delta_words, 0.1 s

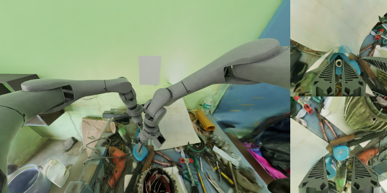R -6 570 339, -14 98 14, -71 0 -70, 111. L -27 565 466, 21 97 11, 48 -1 -88, 27. Base. Camera 702, 0 51 86, 100 1 0

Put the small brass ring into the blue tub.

R right 0 tipaway 0 open 1 L right 1 up 1 away 2 tipaway 0 close 15 B500500500
